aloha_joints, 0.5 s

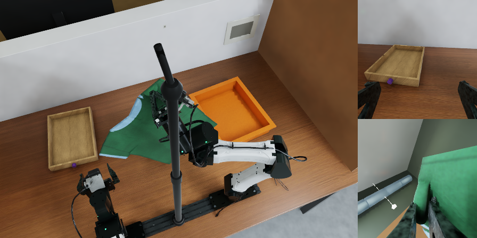R joints 66 65 62 46 40 30, 226 -10 558, 82 26 51, 57 -34 -75, 11. L joints 2 0 0 -5 0 -3, 242 257 165, 99 4 -11, 5 -100 4, 101. Camera -263 95 1187, 51 -19 -84, -35 -94 0
[0.032, 0.002, -0.007, -0.091, -0.001, -0.044, 1.00, 1.155, 1.140, 1.074, 0.805, 0.697, 0.524, 0.11]

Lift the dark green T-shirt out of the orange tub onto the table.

[0.032, 0.002, -0.007, -0.091, -0.001, -0.044, 1.00, 1.179, 1.099, 1.000, 0.843, 0.703, 0.481, 0.00]
